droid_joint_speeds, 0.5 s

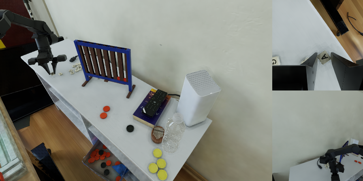R joints 39 162 128 -74 5 162, 347 261 36, -19 -26 -95, -84 54 2, 21. Camera 192 -578 567, 50 51 -70, 70 -71 -1

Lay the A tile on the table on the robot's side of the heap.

[0.01, 0.09, 0.06, 0.02, 0.01, 0.02, 0.81]
